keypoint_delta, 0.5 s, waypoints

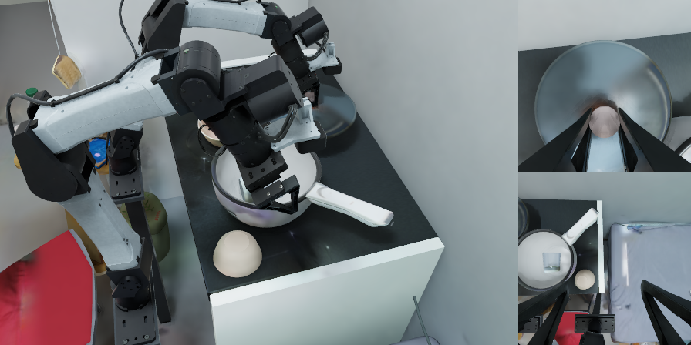R 37 535 517, 46 88 12, 27 -1 -96, 98. L 139 713 997, 43 90 6, 16 -1 -99, 36. Camera 852, 0 70 71, 100 -1 0

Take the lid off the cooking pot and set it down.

R500500500 L520574524489504525489503489
